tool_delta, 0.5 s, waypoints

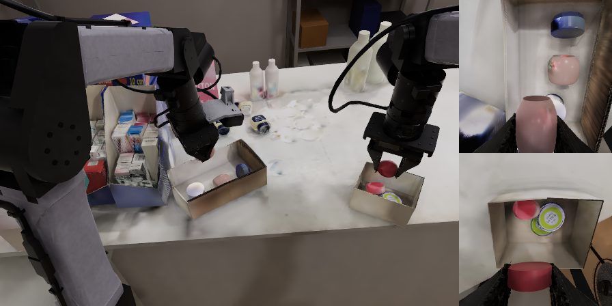R 246 441 392, 1 100 0, 85 -1 -52, 34. L -98 445 469, 6 99 13, 48 9 -87, 28. Camera 549, -6 69 72, 100 9 0

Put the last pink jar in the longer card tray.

R500500522501499500488 L496501518501501501488
